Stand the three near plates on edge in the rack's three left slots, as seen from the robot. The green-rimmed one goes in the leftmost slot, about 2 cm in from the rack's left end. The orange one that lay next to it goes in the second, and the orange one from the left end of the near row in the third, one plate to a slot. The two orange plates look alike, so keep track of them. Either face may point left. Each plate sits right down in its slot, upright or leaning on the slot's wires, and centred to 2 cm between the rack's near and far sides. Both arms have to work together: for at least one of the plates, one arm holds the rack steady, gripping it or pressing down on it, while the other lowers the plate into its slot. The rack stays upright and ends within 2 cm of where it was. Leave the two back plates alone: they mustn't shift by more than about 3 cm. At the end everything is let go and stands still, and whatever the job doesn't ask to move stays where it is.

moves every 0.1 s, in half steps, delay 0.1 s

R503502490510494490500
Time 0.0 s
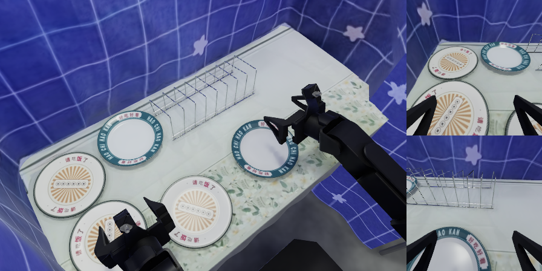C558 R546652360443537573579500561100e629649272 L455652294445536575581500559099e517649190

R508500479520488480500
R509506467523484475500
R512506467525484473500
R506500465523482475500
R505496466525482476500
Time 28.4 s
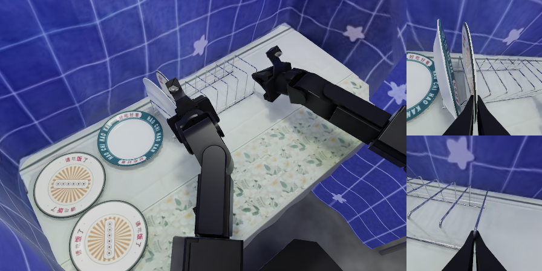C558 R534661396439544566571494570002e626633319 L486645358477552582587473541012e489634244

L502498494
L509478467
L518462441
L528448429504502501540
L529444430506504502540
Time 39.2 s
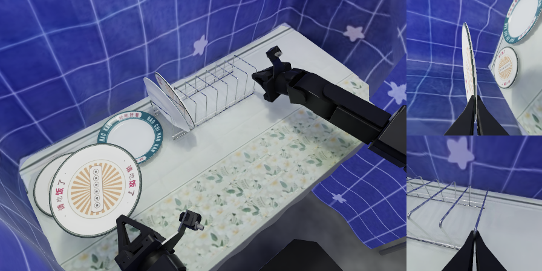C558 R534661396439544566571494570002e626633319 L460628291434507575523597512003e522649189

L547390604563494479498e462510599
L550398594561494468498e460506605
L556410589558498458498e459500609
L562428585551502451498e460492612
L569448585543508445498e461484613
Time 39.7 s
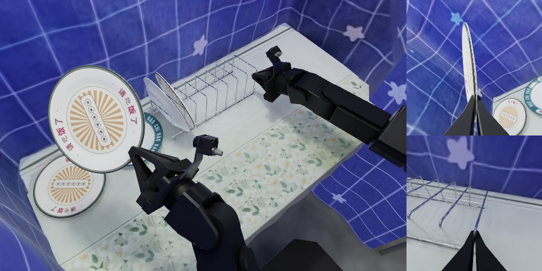C558 R534661396439544566571494570002e626633319 L470603309426491566547564561003e511649212

L579468585531512441498e463478612
L589484585521516438498e465472611
L602494585512520439498e469466606
L611506579504524444498e474462600
L616514568496526448498e478460591
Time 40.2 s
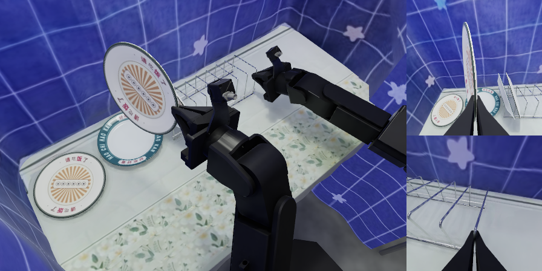C558 R534661396439544566571494570002e626633319 L487602324434519573575518563003e503644233

L614518554489526455498e481460583
L610516546487526461498e485460574
L598514535485522469498e490462564
L581512525487518478498e494468552
L563508519491514486498e496476539
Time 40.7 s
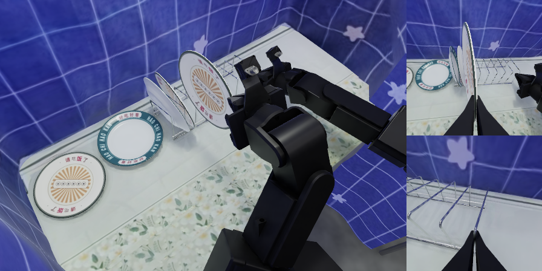C558 R534661396439544566571494570002e626633319 L511609333463550578587490548003e497636249

L539502514495508494498e500484527
L523498512498506499498e504490518
L514494511
L510494510
L510492510
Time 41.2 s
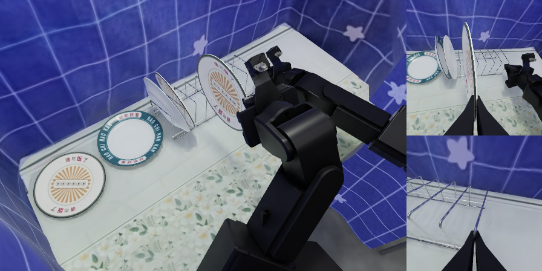C558 R534661396439544566571494570002e626633319 L517611334470555578589487544003e496633253

L508494509
L508494509
L508494506
L506496505
L503498502
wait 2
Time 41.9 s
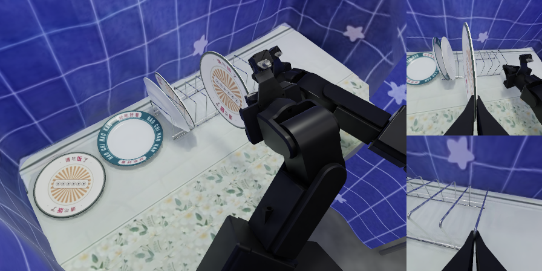C558 R534661396439544566571494570002e626633319 L518610335470554578589487543003e497633254

hold
L487516521
L473534540500498500498
L469536529496494499498
L461538529496494499498
L459540539
L447548538496494502498
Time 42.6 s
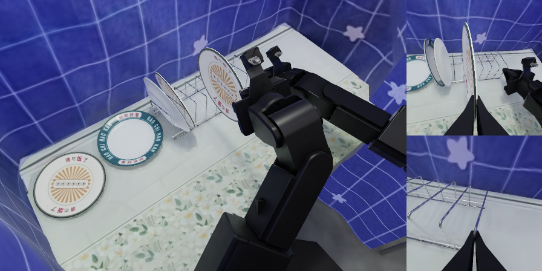C558 R534661396439544566571494570002e626633319 L515616345472553580590486541003e496632254

L446548533494494501498e471488496
L444544529497494500498e466486495
L440540528496496505498
L450546528
L450546530
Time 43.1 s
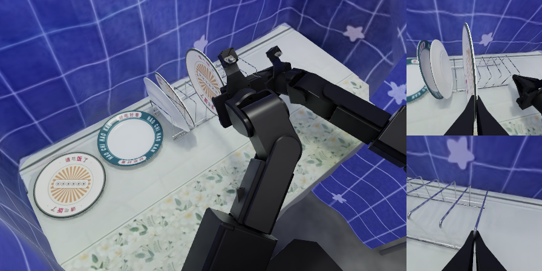C558 R534661396439544566571494570002e626633319 L507626354472554579590486541002e492630255

L448542534497494500498
L452542534
L454546528498496499498
L462544524501496496498e490494503
L476530512499496494498e489492502
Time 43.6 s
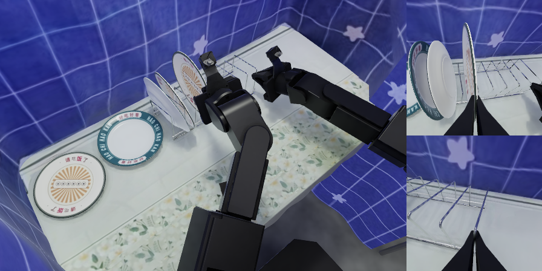C558 R534661396439544566571494570002e626633319 L498636362471554579589485542002e491629255

L476524502502496497498
L478524499506498495498
L482538491502498491498
L481536489498496493498
L486538485498496493498
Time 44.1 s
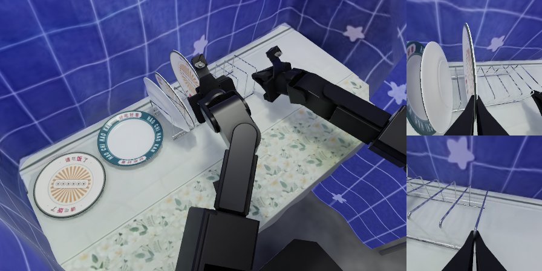C558 R534661396439544566571494570002e626633319 L496637365473551582589481541002e491629255

L485532487500498493498
L485534484500498493498e488508479
L483536483500496493498e485506479
L479534482498496496498
L485530484499498494498
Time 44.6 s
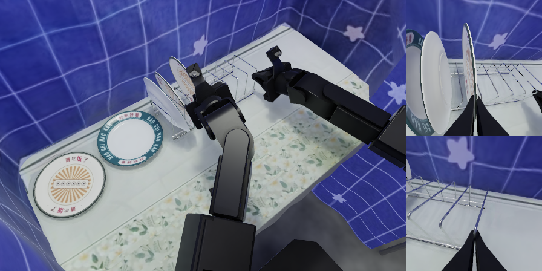C558 R534661396439544566571494570002e626633319 L495641364475550583587474541002e491630253

L489528485
L486526482
L482520484
L482518487
L484518488
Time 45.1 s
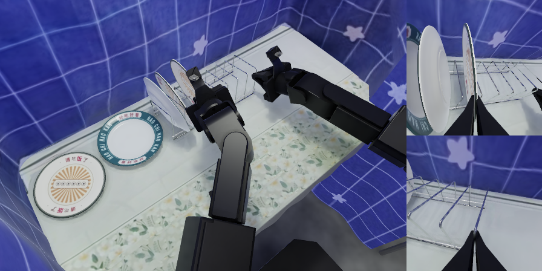C558 R534661396439544566571494570002e626633319 L496642364477549584588473540002e491631252

L484518488
L488516489
L493510492
L500504497
hold
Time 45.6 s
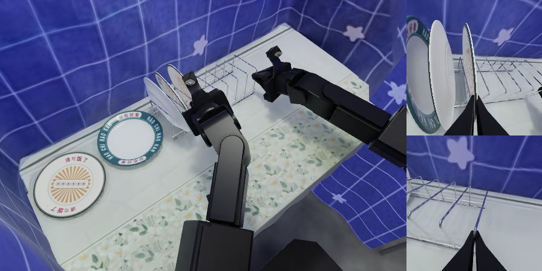C558 R534661396439544566571494570002e626633319 L494645363476551583587473542002e490632251

hold
L501500498500500500514
L501500498500500500510
R501500498500500500524 L501498496500500500508
R501498498500500500524 L502498494
R502498497500500500518 L506484475
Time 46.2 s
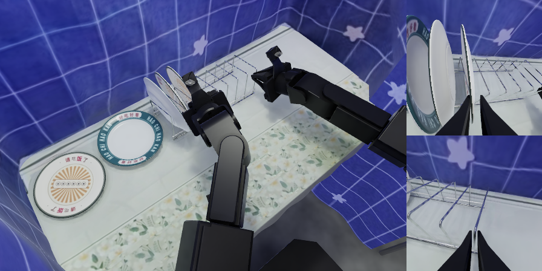C558 R534661396439544566571494570023e627633318 L494645362476551583587473542012e490632250

R504494495 L515470456
R519468481 L517448453
R535446466 L525438459503504502500e475494487
R544428460 L525426466505504504500e474488495
R548418468505500504500 L521422468505506506500
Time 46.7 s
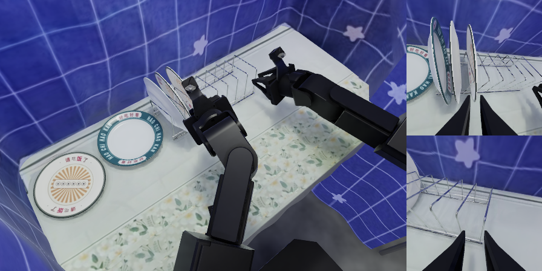C558 R538655389439547564570494571025e630634316 L496638351475554580585473545012e487633246

R527438483505500506500 L512438487506504505500
R512466497505500506500 L507460500508502506500
R508490503 L504482505
R511498505 L505490504
R511498505 L505490504
